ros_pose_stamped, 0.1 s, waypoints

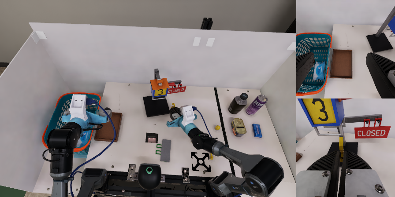R 338 -74 165, 83 44 -35, 41 -90 -15, 5. L 217 288 328, 78 -1 -63, 0 -100 3, 97. Camera -142 44 952, 57 2 -82, 6 -100 1
right_pose: {position: {x: 0.3379, y: -0.0745, z: 0.1651}, orientation: {x: -0.810, y: -0.133, z: -0.542, w: 0.180}}
right_gripper: {position: 0.0054}
left_pose: {position: {x: 0.2166, y: 0.2884, z: 0.3277}, orientation: {x: 0.902, y: 0.007, z: 0.431, w: 0.011}}
left_gripper: {position: 0.0966}

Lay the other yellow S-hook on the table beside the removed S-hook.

right_pose: {position: {x: 0.3210, y: -0.1159, z: 0.1493}, orientation: {x: -0.841, y: -0.129, z: -0.499, w: 0.166}}
right_gripper: {position: 0.0000}
left_pose: {position: {x: 0.2167, y: 0.2881, z: 0.3279}, orientation: {x: 0.902, y: 0.007, z: 0.431, w: 0.012}}
